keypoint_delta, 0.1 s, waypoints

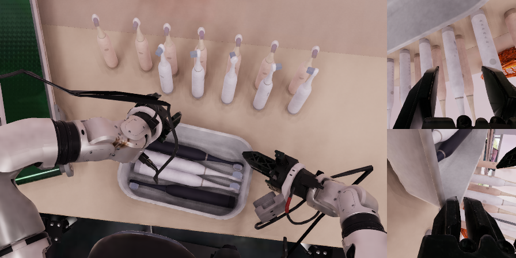R 101 896 204, -78 37 50, -31 -93 19, 6. L -47 856 290, 35 73 58, -75 -15 64, 41. Camera 972, 0 96 28, 100 0 0

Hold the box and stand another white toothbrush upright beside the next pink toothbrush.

R499501498506513496501506500 L507494492505508493501512476
